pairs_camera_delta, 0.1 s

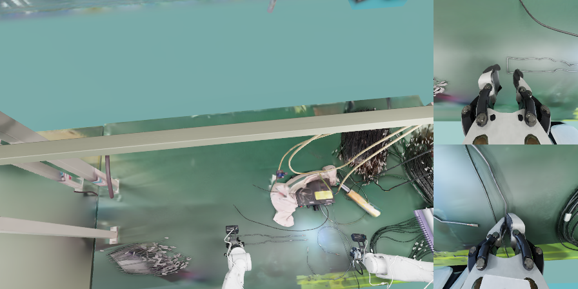R 818 644 1475, 1 13 99, 100 5 -1, 2. L 100 545 1397, -4 -5 100, 100 -8 3, 26. Camera 1628, 0 -38 -93

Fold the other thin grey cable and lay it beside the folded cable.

R: position x=-1 y=-9 z=-20 rotation rx=+0.0 ry=-0.1 rz=+0.0 grip=-2 | L: position x=+0 y=+0 z=+0 rotation rx=+0.0 ry=+0.0 rz=+0.0 grip=+1
